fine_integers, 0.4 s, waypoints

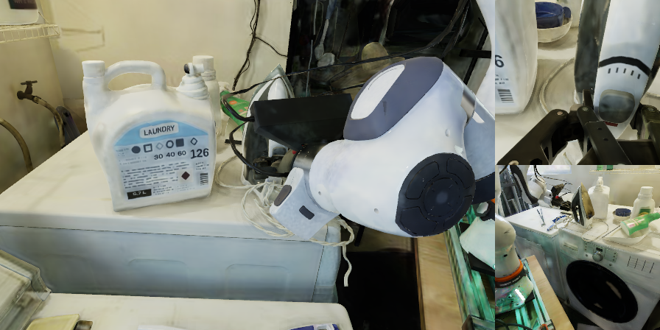R 481 246 102, 62 -69 -38, -74 -67 1, 36. Camera 334 719 358, 34 -81 -48, -91 -41 4
48141,24617,10246,20906,-9156,13936,3611

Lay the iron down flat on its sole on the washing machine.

48145,24167,10218,20801,-9427,13974,0
